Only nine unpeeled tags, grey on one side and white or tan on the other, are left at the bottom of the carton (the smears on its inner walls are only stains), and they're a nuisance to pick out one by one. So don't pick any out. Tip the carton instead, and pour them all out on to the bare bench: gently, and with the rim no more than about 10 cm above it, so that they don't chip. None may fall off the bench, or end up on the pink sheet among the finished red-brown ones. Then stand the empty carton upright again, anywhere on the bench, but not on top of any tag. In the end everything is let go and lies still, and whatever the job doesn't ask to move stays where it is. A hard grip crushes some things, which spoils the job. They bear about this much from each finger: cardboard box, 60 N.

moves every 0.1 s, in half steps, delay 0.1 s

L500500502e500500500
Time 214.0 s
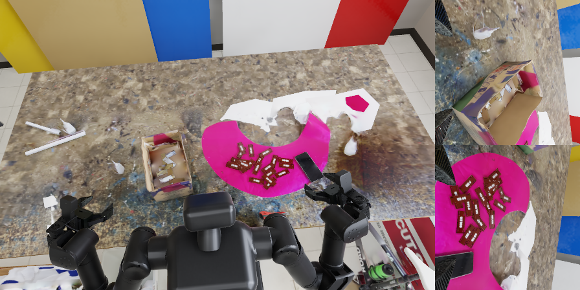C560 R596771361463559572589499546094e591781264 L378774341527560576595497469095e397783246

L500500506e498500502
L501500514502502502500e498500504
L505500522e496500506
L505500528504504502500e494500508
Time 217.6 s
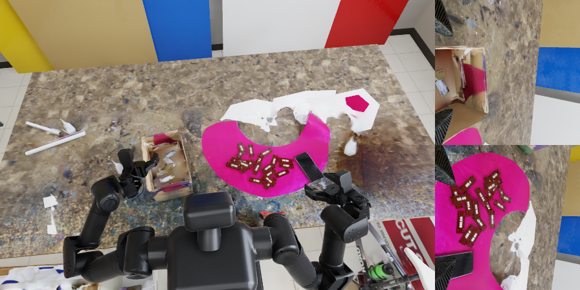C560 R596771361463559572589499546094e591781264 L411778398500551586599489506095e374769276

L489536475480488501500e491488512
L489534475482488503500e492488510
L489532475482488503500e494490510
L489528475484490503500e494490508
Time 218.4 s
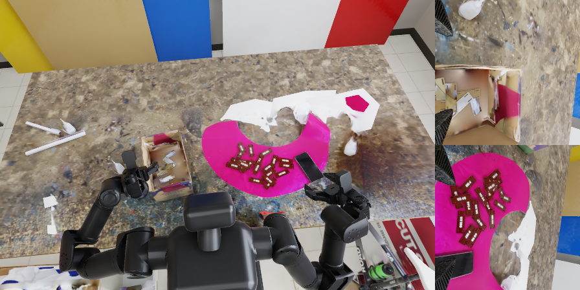C560 R596771361463559572589499546094e591781264 L407789388486570570597496523095e371766279

L494506494e498498502
Le500498500
hold
hold
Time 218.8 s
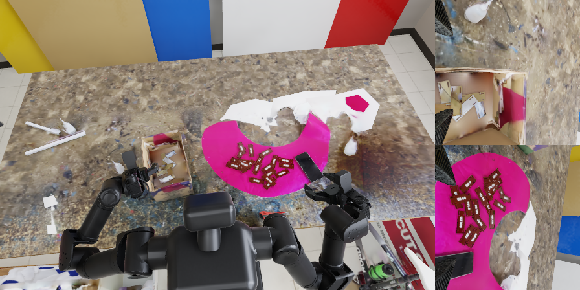C560 R596771361463559572589499546094e591781264 L406791387485572568597497525095e371765280

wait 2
L498510504
L498522506
L500526504e492488494
L502528502498502500478e490484494
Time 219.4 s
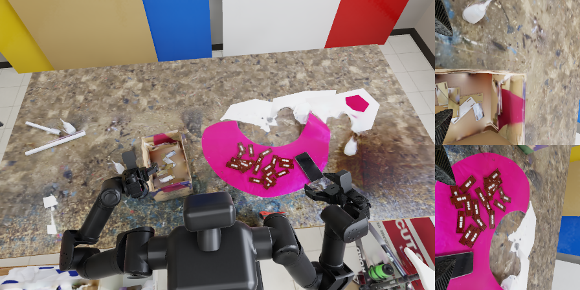C560 R596771361463559572589499546094e591781264 L405792388485571569597497525095e371766279

L498530502498500502478
L500532502498500500482
L502530504498500498491
L500524502e496496496
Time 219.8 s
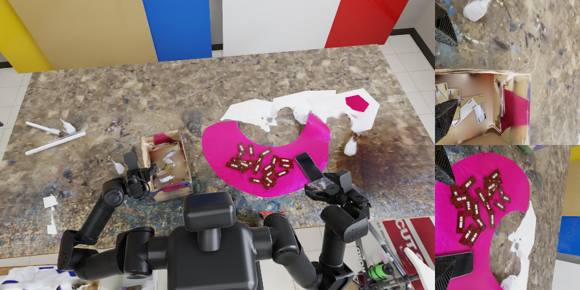C560 R596771361463559572589499546094e591781264 L405797389484571569597497525075e371765278

L502522500498500500464e496492496
L498520500498500500464
L500522500498502500471
L498520502500500500488
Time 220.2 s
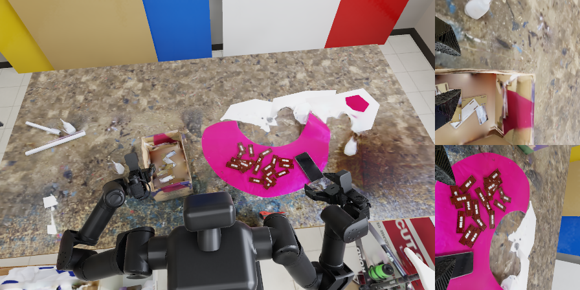C560 R596771361463559572589499546094e591781264 L405800390485571568597497525046e371764278

L502520500
L504518500
L502514500
L502514502
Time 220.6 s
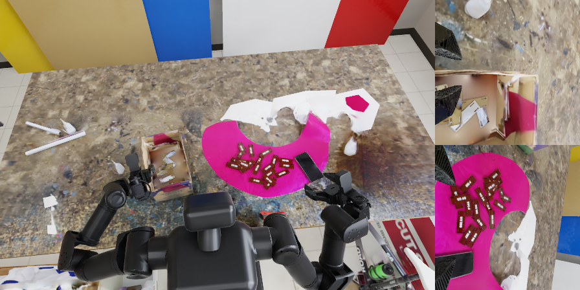C560 R596771361463559572589499546094e591781264 L404803390484571569597497525039e371765277

L502514502
L502510500
L502506500498500500490
L502508500498500500490
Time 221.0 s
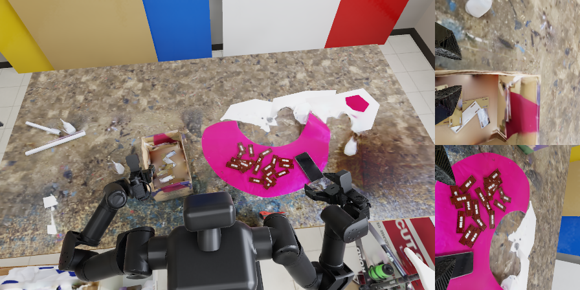C560 R596771361463559572589499546094e591781264 L404805391484571568597497525038e372766277

L502508500500500498492
L502508502
L500508500
L500508500
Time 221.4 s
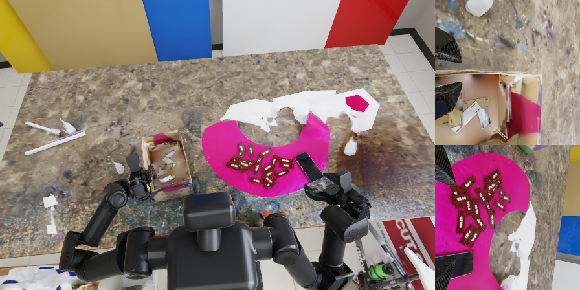C560 R596771361463559572589499546094e591781264 L404806391485571568597497525030e372766277

L502508500
L502508500
L502508500
L502508502
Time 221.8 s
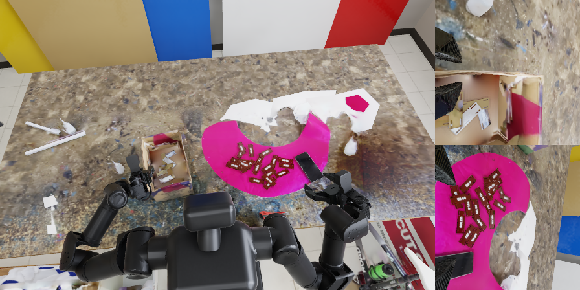C560 R596771361463559572589499546094e591781264 L404807391485571568597497525029e372767277

L502508500
L502508500
L502508502
L502508500
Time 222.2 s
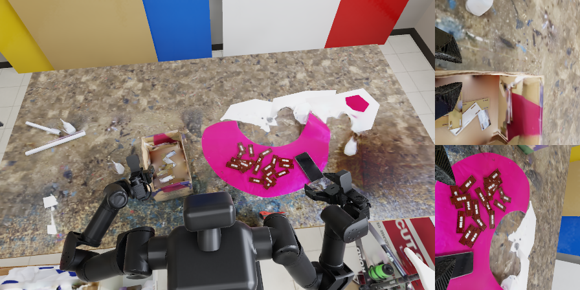C560 R596771361463559572589499546094e591781264 L404808392485571568597497525029e372767277

L502506498498500500471
L502502500498500500471
L502502500500502500479
hold
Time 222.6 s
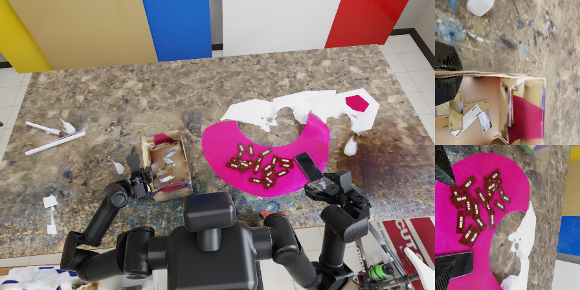C560 R596771361463559572589499546094e591781264 L404808392485572568597497525003e372767277

hold
hold
hold
hold
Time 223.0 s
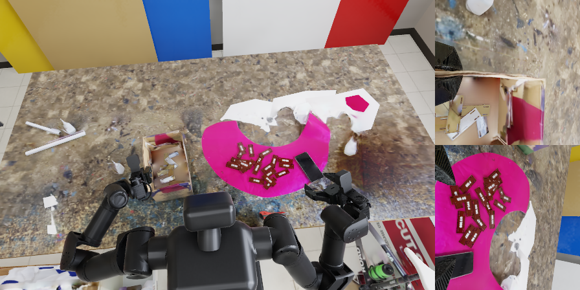C560 R596771361463559572589499546094e591781264 L404808392485571568597497524003e372767277

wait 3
L502482500
L504464502
L505448512500514502498
L505438522502528504498
L499438526504532510498
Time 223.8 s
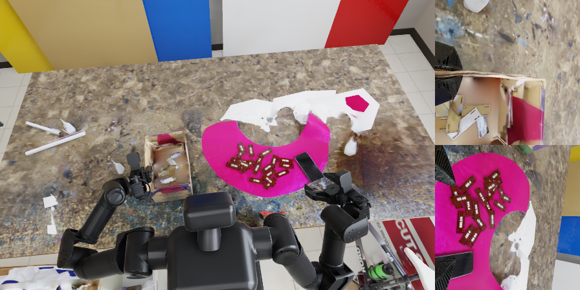C560 R596771361463559572589499546094e591781264 L406804391490573567599498516003e370763280

L499442528503530516498
L503450526503530518498
L507452528503532518498
L507452530505532520498
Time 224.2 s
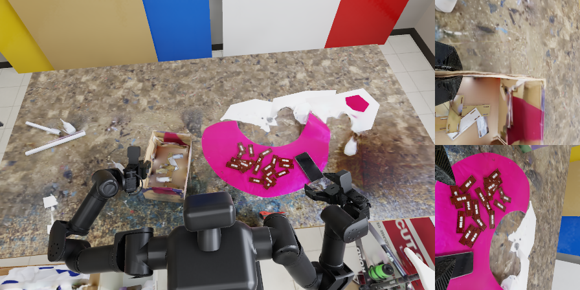C560 R596771361463559572589499546094e591781264 L407795395499573569599509493003e366754286

L507452532507530520498
L511454533509530520498
L513456533511530519498
L519458531511530519498
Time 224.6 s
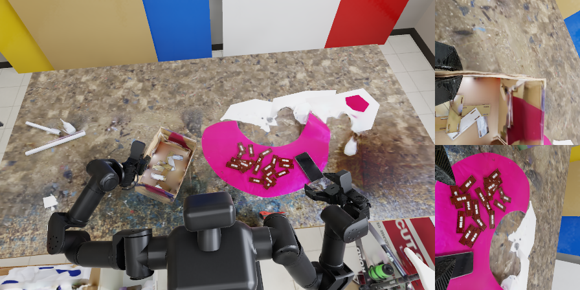C560 R596771361463559572589499546094e591781264 L408789400503571570593524471003e365749292

L519460529511530521498e493466514
L521462529513530521498e490458506
L515462529515530521498
L517466529515530521498
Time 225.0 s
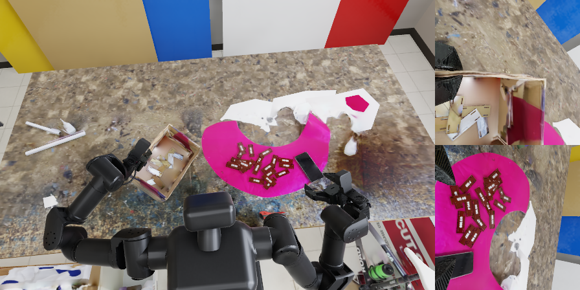C560 R596771361463559572589499546094e591781264 L411783405509567574580540455003e364744294

L517466527515530521498
L521468527515530519498
L519468529517530519498
L519472529517528517498
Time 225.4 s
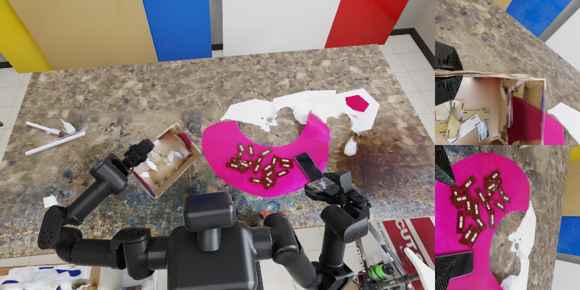C560 R596771361463559572589499546094e591781264 L414777411516561578562555444003e363739292

L517474529519528517498
L515474529519526515498
L511478527517524513498
L509484520514520511498
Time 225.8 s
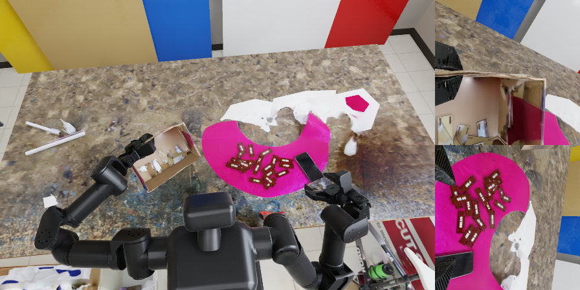C560 R596771361463559572589499546094e591781264 L418772416525552581543569442003e362737290

L505488518512514509498
L502490510508508502498
L500494504
L498496502
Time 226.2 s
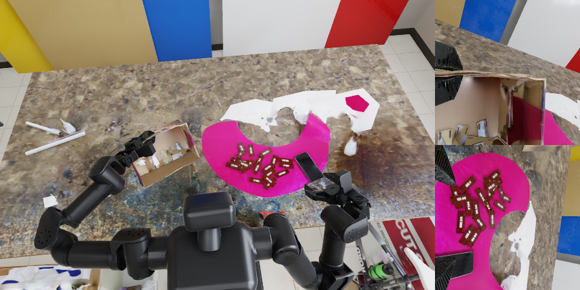C560 R596771361463559572589499546094e591781264 L419771419530549582534574443003e362737289

L502494504
L502492502
L502494502
L502494502
L500496502
L500496502
hold
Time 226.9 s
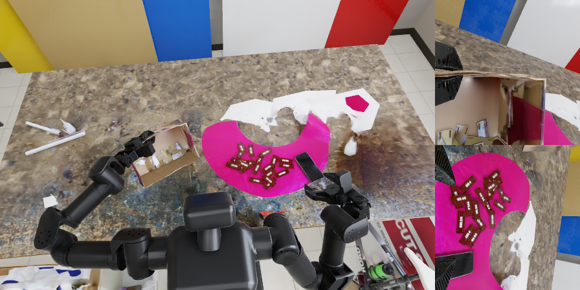C560 R596771361463559572589499546094e591781264 L419770419531548582535575443003e362737289

hold
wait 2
L500500500506500504498
L500500500512500509498
L502506496517500515498
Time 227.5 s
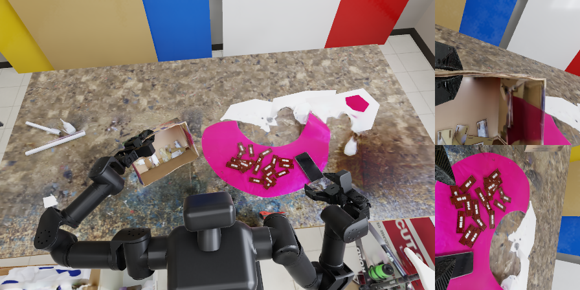C560 R596771361463559572589499546094e591781264 L419769420529545584533577446003e362737289

L502510494523500517498
L504512492527502519498
L504516492527502521498
L504516492527500519498
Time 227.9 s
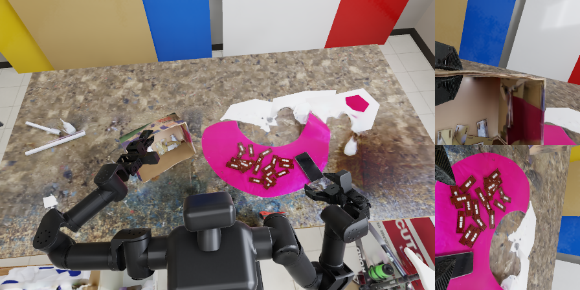C560 R596771361463559572589499546094e591781264 L418767420524531592523590463003e361737287

L504516492529500519498
L504516492529502521498
L506518492527502519498
L502518496527500519498
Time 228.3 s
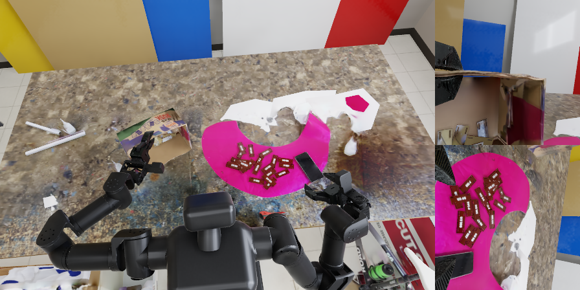C560 R596771361463559572589499546094e591781264 L419767420521512597508599486003e362740286

L500516496527500519498
L500516496527500519498
L498516496529498519498
L500520498525498517498
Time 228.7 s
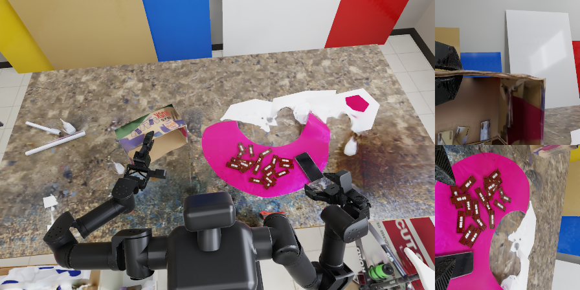C560 R596771361463559572589499546094e591781264 L419767420521493598493599509003e363746287

L500524498521500515498
L500522498519500513498
L498520498517500513498
L500518498514500511498
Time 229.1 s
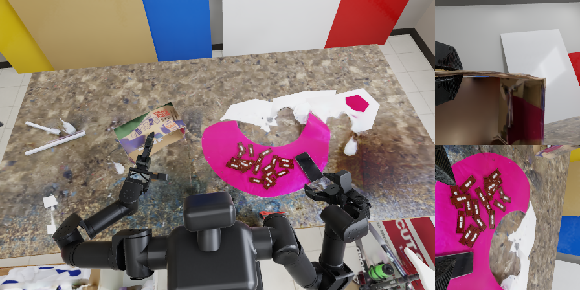C560 R596771361463559572589499546094e591781264 L419769420522478595483595526003e366753289

L498516498512498511498
L500514498514500509498
L502514498512500509498
L500514498506500506498
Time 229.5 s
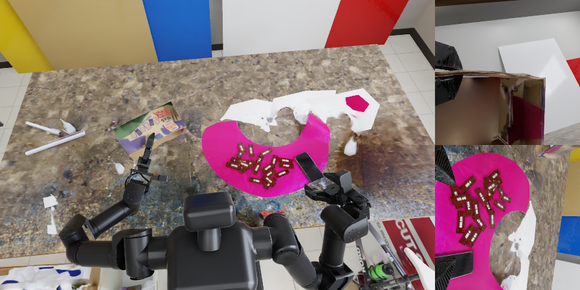C560 R596771361463559572589499546094e591781264 L419770420524470592476591535003e368757290

L502510496506500504498
L502510496510500504498
L502512498508500504498
L500512498508500506498
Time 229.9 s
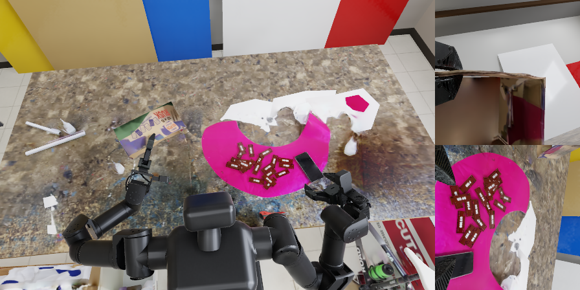C560 R596771361463559572589499546094e591781264 L419771420525466591473587541003e370760291

L500508498510500506498
L500508498508500506498
L500508498508500506498
L502506498512500509498
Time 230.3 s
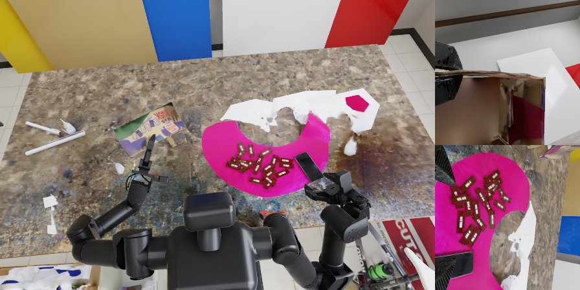C560 R596771361463559572589499546094e591781264 L419773419526461588470584546003e371762292

L502508500508500506498
L500508500508500506498
L502504498514500509498
L502508498514498509498
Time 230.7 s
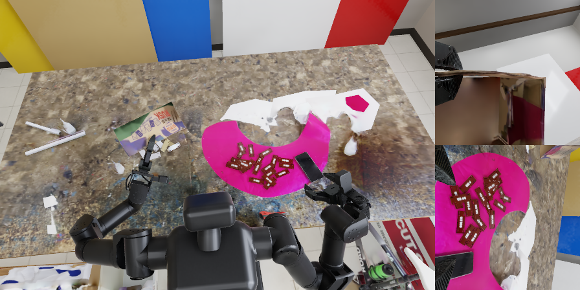C560 R596771361463559572589499546094e591781264 L419773419529456585466578552003e373765294

L502508498512500509498
L500506498512500509498
L500506500512500509498
L502506500508500504498
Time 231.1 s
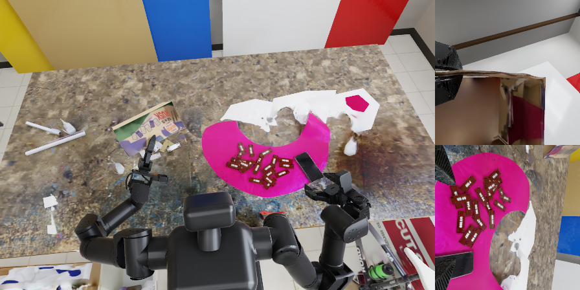C560 R596771361463559572589499546094e591781264 L419773419531450581461571559003e376768296

L502504500
hold
hold
hold
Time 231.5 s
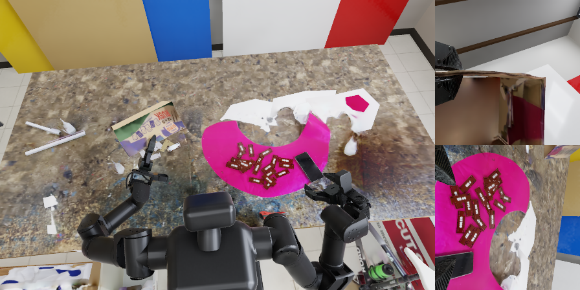C560 R596771361463559572589499546094e591781264 L419774419532448580460569560003e376769297

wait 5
L502496498492500496498
L502492496486500493498
L502486490479500487498
L503484488473500483498
L509478484471502481498
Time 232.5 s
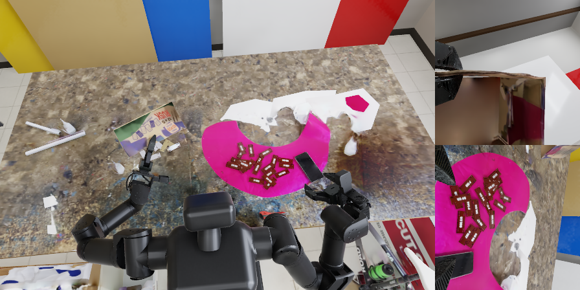C560 R596771361463559572589499546094e591781264 L420773419528457586465579551003e373764294

L509478486469502479498
L511478484467502478498
L511478482469500479498
L511478482469500479498
